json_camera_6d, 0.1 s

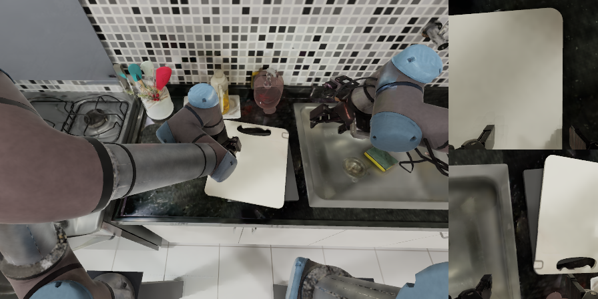R 311 -67 711, -15 29 95, -98 -19 -10, 87. L -7 14 864, 17 51 85, -97 -9 24, 88. Camera 806, -1 -49 -87
{"right": {"position": [0.311, -0.067, 0.711], "rotation": [-0.151, 0.938, -0.311, -0.977, -0.190, -0.097], "gripper": 0.087}, "left": {"position": [-0.007, 0.014, 0.864], "rotation": [-0.197, 0.858, -0.475, -0.966, -0.087, 0.244], "gripper": 0.088}}

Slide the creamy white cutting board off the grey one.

{"right": {"position": [0.243, -0.007, 0.798], "rotation": [-0.182, 0.891, -0.415, -0.971, -0.230, -0.068], "gripper": 0.088}, "left": {"position": [-0.007, 0.014, 0.864], "rotation": [-0.198, 0.858, -0.474, -0.965, -0.088, 0.245], "gripper": 0.088}}
